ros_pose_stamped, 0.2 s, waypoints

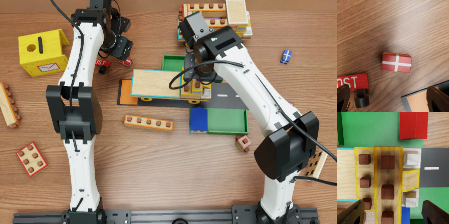R 397 -66 172, 24 -2 -97, -9 -100 0, 58. L 532 194 92, 24 -13 -96, -42 -91 1, 77. Camera 18 44 908, 34 -2 -94, -3 -100 1
right_pose: {position: {x: 0.3972, y: -0.0663, z: 0.1718}, orientation: {x: 0.992, y: -0.044, z: 0.122, w: 0.005}}
right_gripper: {position: 0.0575}
left_pose: {position: {x: 0.5318, y: 0.1943, z: 0.0924}, orientation: {x: 0.967, y: -0.214, z: 0.133, w: 0.037}}
left_gripper: {position: 0.0774}

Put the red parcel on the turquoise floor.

right_gripper: {position: 0.0574}
left_pose: {position: {x: 0.5290, y: 0.1875, z: 0.0660}, orientation: {x: 0.961, y: -0.247, z: 0.122, w: 0.038}}
left_gripper: {position: 0.0781}
